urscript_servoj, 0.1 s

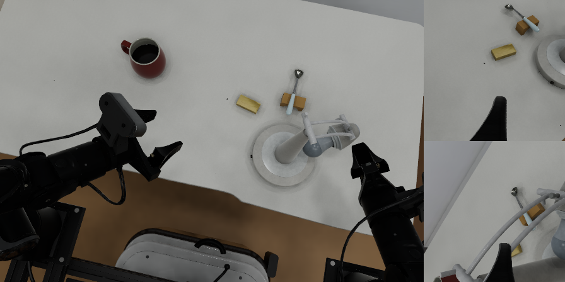R joints 11 49 -2 1 -9 62, 226 -258 255, 82 16 -54, -39 -54 -75, 65. L joints -44 67 -12 -4 -15 -5, 208 105 261, 58 -57 -58, -63 -77 12, 73. Camera 69 -13 852, 23 5 -97, 20 -98 0
servoj([0.1937, 0.8497, -0.0363, 0.0205, -0.1488, 1.0781]) # right
rq_move(90) # right
servoj([-0.7693, 1.1707, -0.2116, -0.0706, -0.2670, -0.0909]) # left
rq_move(69) # left

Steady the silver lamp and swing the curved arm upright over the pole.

servoj([-0.0530, 1.0062, -0.0302, -0.6965, -0.4123, 1.7660]) # right
rq_move(107) # right
servoj([-0.8663, 1.3929, -0.2654, -0.1015, -0.5069, -0.0663]) # left
rq_move(84) # left
